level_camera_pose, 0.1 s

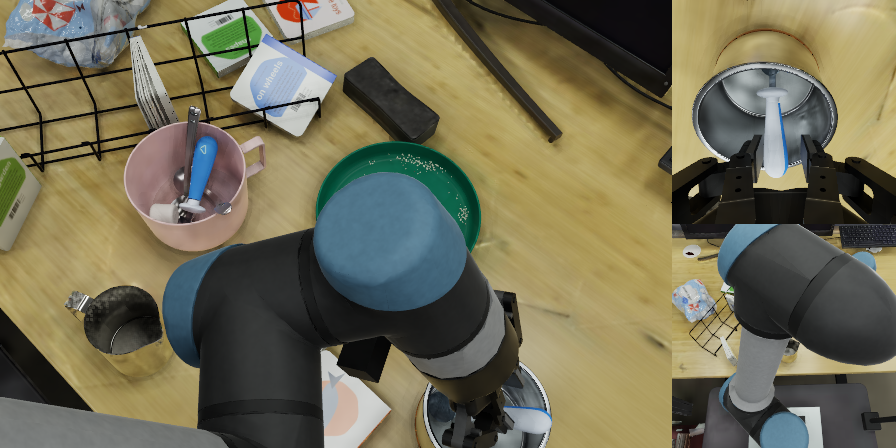R 145 602 139, 42 90 -10, 34 -5 94, 31. Camera 704, 0 89 46, 100 0 0
R536650285542590490534495594031

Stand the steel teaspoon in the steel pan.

R535648285542590490534495594031
